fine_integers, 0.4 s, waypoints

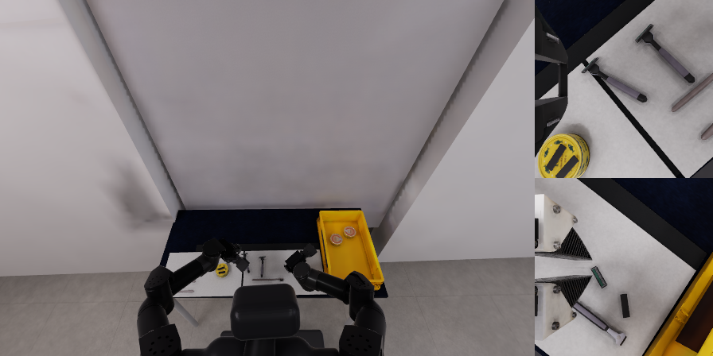R 519 -146 41, 31 -8 -95, -76 -63 -19, 22. L 562 184 117, 32 -12 -94, -70 64 -32, 38. Camera -55 -47 1398, 69 4 -73, 2 -100 -4
51919,-14605,4106,-27358,13276,-4848,2224,56154,18439,11655,-11826,26224,-3524,3789

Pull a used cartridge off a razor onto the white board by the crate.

53414,-14986,4655,-29646,9003,-4085,2337,56151,18429,11644,-11822,26262,-3463,0
